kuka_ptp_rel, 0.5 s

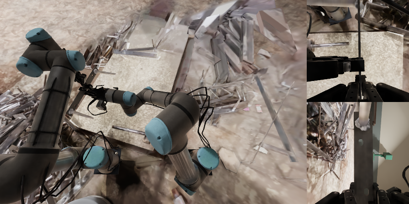R joints 134 -61 103 -214 -59 84, 345 401 427, 26 96 -11, 0 11 99, 39. L joints 90 -104 96 -80 -98 15, 378 397 448, -3 -14 -99, 27 95 -15, 6. Camera -98 -27 1077, 49 2 -87, 1 -100 -2

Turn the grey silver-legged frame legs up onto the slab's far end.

R: PTP_REL {A1 -7.37, A2 -3.68, A3 -6.62, A4 40.45, A5 13.98, A6 -32.97}
R: GRIP(0.3)
L: PTP_REL {A1 4.39, A2 3.39, A3 3.53, A4 -9.43, A5 -12.98, A6 -11.07}
L: GRIP(0.0)
